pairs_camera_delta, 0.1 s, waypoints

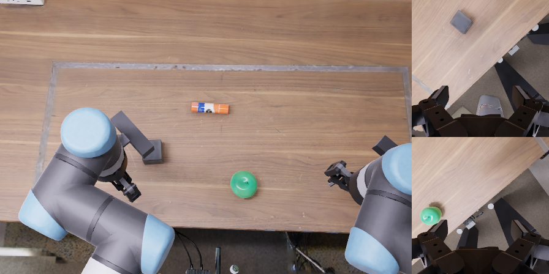R 294 123 942, -1 27 96, 73 66 -18, 85. L -185 81 954, -4 31 95, 67 71 -20, 85. Camera 1246, 0 -30 -95

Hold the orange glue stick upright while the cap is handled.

R: position x=+0 y=+0 z=+0 | L: position x=+63 y=-96 z=+80 rotation rx=-3.1 ry=-4.5 rz=+18.4
